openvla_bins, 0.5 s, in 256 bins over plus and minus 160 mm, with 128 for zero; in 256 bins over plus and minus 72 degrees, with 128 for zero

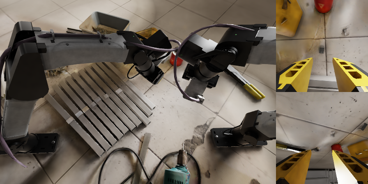R 228 -51 524, 14 14 98, -91 -37 18, 50. L 63 -77 590, 31 17 94, 72 60 -34, 47. Camera 547, 1 -49 -87

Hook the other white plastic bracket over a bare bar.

128 128 128 127 128 128 137 128 128 129 128 128 128 129
